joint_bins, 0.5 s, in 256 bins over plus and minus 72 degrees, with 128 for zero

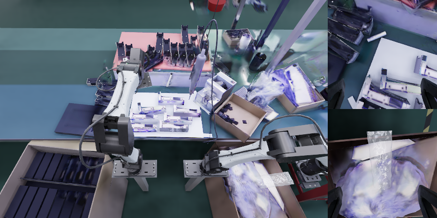R joints -94 125 89 -48 -1 -8, -24 -604 9, 1 -12 -99, -100 -8 0, 98. L joints -6 82 77 -57 -13 -20, 348 174 218, 49 17 -86, 30 -95 -2, 97. Camera -197 44 843, 54 -2 -84, -1 -100 1

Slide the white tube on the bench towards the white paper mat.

128 128 128 128 128 128 254 122 121 132 113 133 133 255
